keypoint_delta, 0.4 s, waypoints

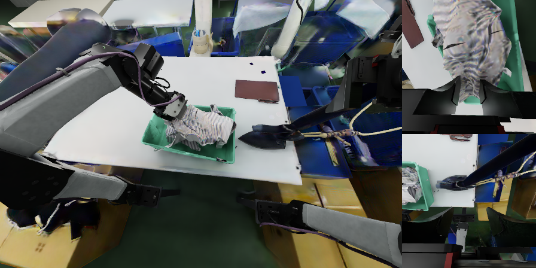R 362 273 188, 5 90 44, 100 -2 -9, 87. L -109 393 266, 59 80 -10, -49 26 -83, 41. Camera 567, -5 91 42, 100 6 0

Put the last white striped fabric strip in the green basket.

R500500500 L483507503518492533482511472
